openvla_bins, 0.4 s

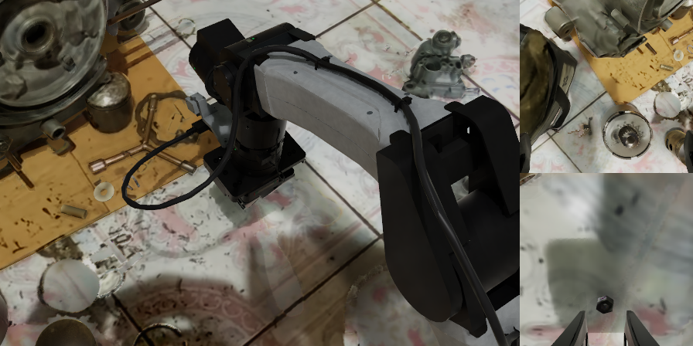R -12 27 791, -7 52 85, 81 -47 36, 25. L -361 -31 474, -5 9 99, 100 0 5, 98. Camera 714, 7 -51 -85

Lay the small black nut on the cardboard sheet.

127 131 134 128 128 128 63 128 128 128 128 128 128 255
